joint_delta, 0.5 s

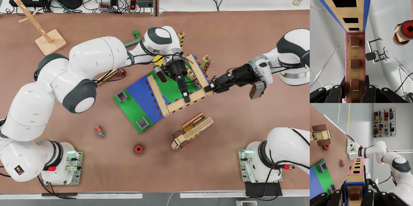R joints -13 -41 25 -161 84 81 146, 218 -190 363, -31 91 -28, -6 27 96, 32. L joints -51 49 2 -70 -76 65 -131, 186 -112 337, -97 -23 -4, 10 -27 -96, 32. Camera -87 15 1036, 35 1 -94, -1 -100 -1

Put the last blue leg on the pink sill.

R496498503499501499495520 L498500505501499495501468
